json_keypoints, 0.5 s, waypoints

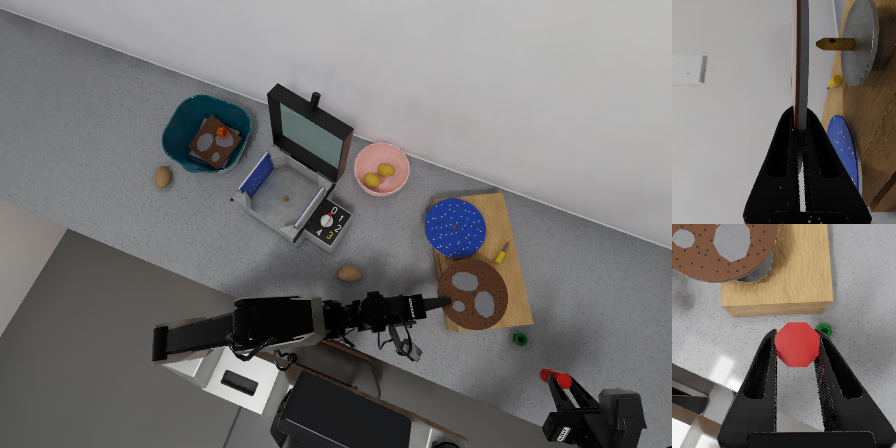R 239 -364 280, 64 30 -70, 42 -91 1, 24. L 305 -170 171, 52 -85 -4, -3 3 -100, 6. Camera 204 38 907, 22 9 -97, 38 -92 0
{"right": {"points": [162.1, -399.1, 364.9, 230.1, -343.5, 280.2, 248.8, -383.5, 280.5]}, "left": {"points": [242.9, -67.5, 175.5, 305.0, -169.5, 157.9, 305.8, -170.1, 183.8]}}

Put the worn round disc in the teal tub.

{"right": {"points": [162.0, -399.2, 364.9, 231.4, -346.6, 280.2, 247.3, -380.6, 280.5]}, "left": {"points": [247.4, 104.4, 218.6, 331.3, 24.7, 185.5, 335.0, 23.0, 205.0]}}
